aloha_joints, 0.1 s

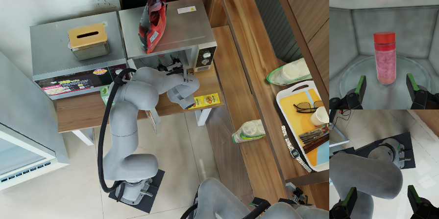R joints -24 -76 -26 -139 -7 56 -16, 18 -332 447, 3 34 -94, -23 -91 -34, 86. L joints 25 43 -34 -122 137 90 -150, 684 308 131, 71 70 -4, 70 -71 2, 70. Camera -111 11 1589, 32 12 -94, 35 -94 0
[0.431, 0.759, -0.594, -2.138, 2.397, 1.574, -2.616, 0.82, -0.420, -1.332, -0.445, -2.422, -0.130, 0.971, -0.288, 1.00]

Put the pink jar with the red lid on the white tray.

[0.456, 0.769, -0.594, -2.108, 2.415, 1.630, -2.578, 0.82, -0.420, -1.332, -0.445, -2.422, -0.130, 0.971, -0.288, 1.00]
